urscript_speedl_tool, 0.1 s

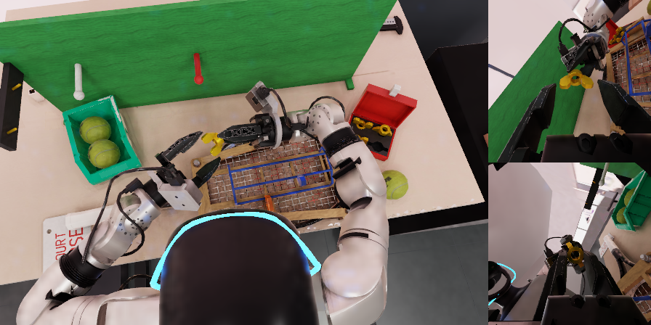R -40 507 216, -95 -22 -22, -27 94 23, 24. L -66 504 189, 72 3 69, 42 77 -48, 58. Camera 692, 0 95 31, 100 0 0

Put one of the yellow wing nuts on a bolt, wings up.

speedl(in_tool([0.000, 0.000, 0.000, 0.00, 0.00, 0.00]), a=5) # right
rq_move(255) # right
speedl(in_tool([0.002, 0.001, 0.019, 0.00, 0.00, 0.00]), a=5) # left
rq_move(74) # left
